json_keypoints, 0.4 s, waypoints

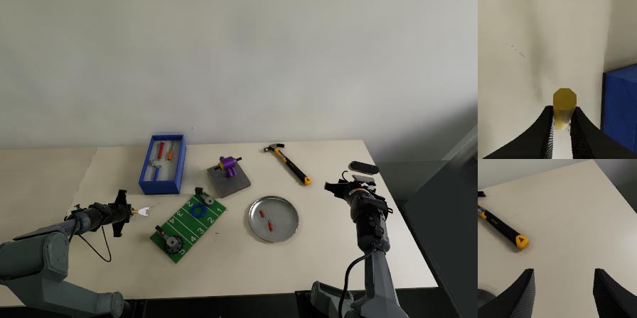R 288 -420 265, 71 -28 -65, -37 -93 -1, 47. L 328 345 81, 51 -1 -86, 86 -8 51, 13. Camera -111 -55 895, 64 -2 -77, -4 -100 0
{"right": {"points": [203.5, -386.6, 343.4, 300.7, -388.6, 265.5, 276.0, -450.9, 265.1]}, "left": {"points": [266.3, 346.4, 184.4, 341.7, 343.7, 89.7, 313.7, 346.4, 73.0]}}

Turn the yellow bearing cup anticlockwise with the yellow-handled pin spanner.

{"right": {"points": [203.5, -386.0, 343.6, 300.7, -388.5, 265.8, 276.1, -450.3, 265.4]}, "left": {"points": [263.5, 337.7, 197.2, 352.0, 344.4, 115.1, 330.7, 356.1, 98.4]}}
